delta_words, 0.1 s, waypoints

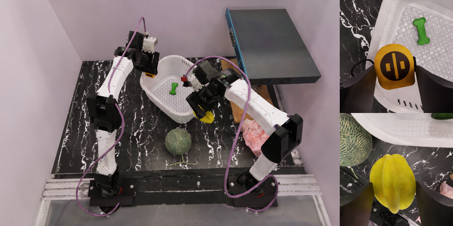R 122 759 442, -29 94 18, 70 7 71, 57. L -110 770 694, 35 76 55, 89 -9 -44, 56. Camera 957, -2 87 50, 100 2 0

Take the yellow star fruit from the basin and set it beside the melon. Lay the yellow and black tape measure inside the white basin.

R right 61 down 67 near 45 tipnear 1 cw 3 tipleft 2 close 40 L right 71 down 27 near 25 ccw 24 close 41
